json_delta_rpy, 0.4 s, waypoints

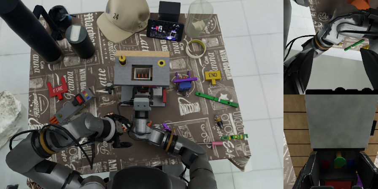R 361 14 123, 100 -3 2, -3 -100 1, 44. L 169 54 209, -2 -57 -82, 98 14 -13, 61. Camera 103 1 873, 27 2 -96, 1 -100 -2

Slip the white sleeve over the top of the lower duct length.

{"right": {"position": {"x": -0.9, "y": 0.0, "z": -3.9}, "rotation": {"roll": -0.1, "pitch": 0.1, "yaw": 0.0}, "grip": 0.00}, "left": {"position": {"x": -0.2, "y": -0.2, "z": -0.2}, "grip": 0.74}}
